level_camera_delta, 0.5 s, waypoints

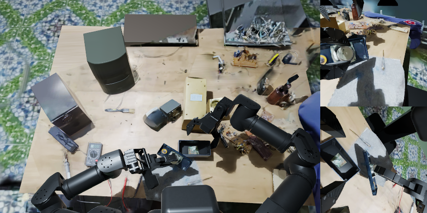R 156 1121 285, -33 83 -44, -77 4 63, 108. L 38 1156 210, 72 67 21, -61 74 -28, 41. Camera 1282, -2 92 40, 100 2 0

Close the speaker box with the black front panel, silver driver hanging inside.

R502469502467536501500 L542465526548512487459
